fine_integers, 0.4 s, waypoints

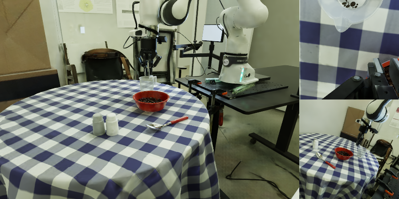R 499 -53 133, 3 1 -100, -69 72 -1, 16. Camera 851 763 347, -38 -85 -37, -91 41 0
49855,-5285,13302,-11620,28860,61,1625

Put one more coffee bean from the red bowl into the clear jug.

54373,2965,8682,-15262,27414,-43,1657
